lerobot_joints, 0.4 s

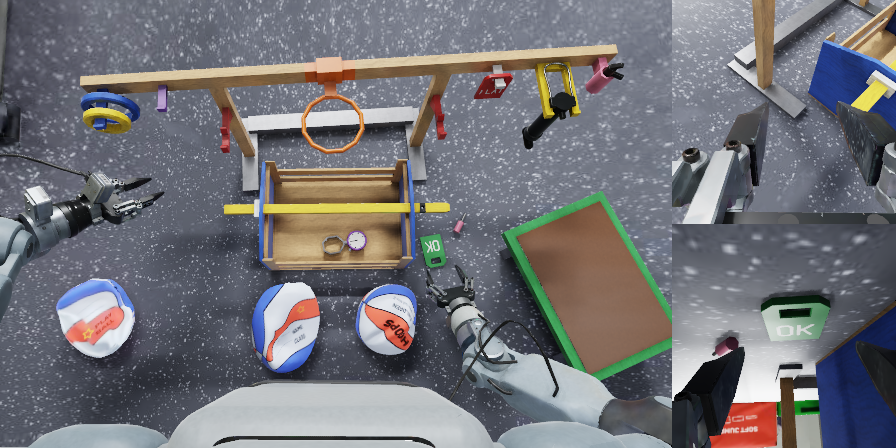R joints -64 35 -40 88 -126 -21 -29, 316 -274 49, 75 14 -64, -18 98 0, 74. L joints 76 -16 -18 -82 -53 0 45, 458 387 298, 54 -61 -58, -71 -70 9, 44. Camera 155 -8 1213, 24 1 -97, 0 -100 -1
{"right_j1.pos": -64.2, "right_j2.pos": 35.1, "right_j3.pos": -40.1, "right_j4.pos": 87.9, "right_j5.pos": -125.9, "right_j6.pos": -20.9, "right_j7.pos": -29.2, "right_grip.pos": 73, "left_j1.pos": 76.1, "left_j2.pos": -16.4, "left_j3.pos": -18.2, "left_j4.pos": -82.0, "left_j5.pos": -52.5, "left_j6.pos": 0.4, "left_j7.pos": 45.3, "left_grip.pos": 44}

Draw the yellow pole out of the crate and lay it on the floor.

{"right_j1.pos": -64.2, "right_j2.pos": 35.1, "right_j3.pos": -40.1, "right_j4.pos": 87.9, "right_j5.pos": -125.9, "right_j6.pos": -20.9, "right_j7.pos": -29.2, "right_grip.pos": 73, "left_j1.pos": 62.9, "left_j2.pos": -16.4, "left_j3.pos": -10.7, "left_j4.pos": -86.0, "left_j5.pos": -36.2, "left_j6.pos": 8.5, "left_j7.pos": 50.6, "left_grip.pos": 44}
